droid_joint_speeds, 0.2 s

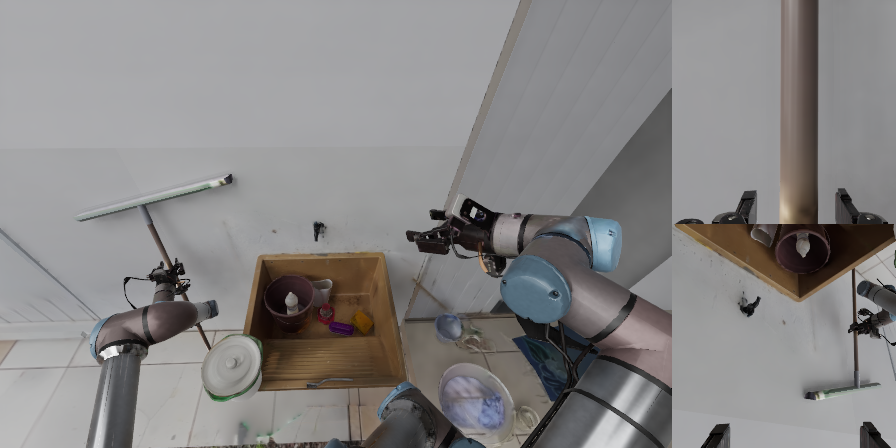R joints 40 -127 103 -63 -31 -94, 404 -222 704, 64 58 -50, -67 74 0, 87. L joints 109 3 55 -229 -92 -178, 823 714 46, 94 29 -16, 29 -96 -3, 57. Camera -41 -12 1166, 70 -4 -71, -4 -100 2

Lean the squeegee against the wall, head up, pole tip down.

[0.00, 0.00, 0.00, 0.00, 0.00, 0.00, 0.00, 0.00, -0.14, 0.36, -0.23, 0.00, 0.00, 0.01]
